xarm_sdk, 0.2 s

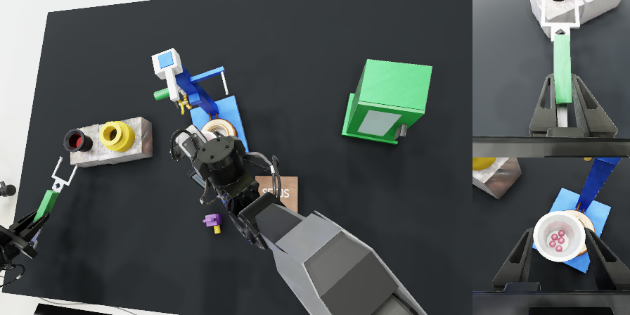R 434 24 106, 60 56 -57, 68 -74 0, 56. L 272 422 87, 77 -30 -56, -36 -93 0, 18. Camera 302 -190 703, 17 24 -96, 5 -97 -23
right.set_servo_cartesian([433.6, 23.8, 106.3, -179.6, -55.1, 42.2])
right.set_gripper_position(506)
left.set_servo_cartesian([271.8, 422.2, 86.7, -179.7, -55.9, -21.4])
left.set_gripper_position(163)

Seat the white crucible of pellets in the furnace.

right.set_servo_cartesian([447.6, 19.2, 102.2, -180.3, -54.8, 40.2])
right.set_gripper_position(139)
left.set_gripper_position(0)
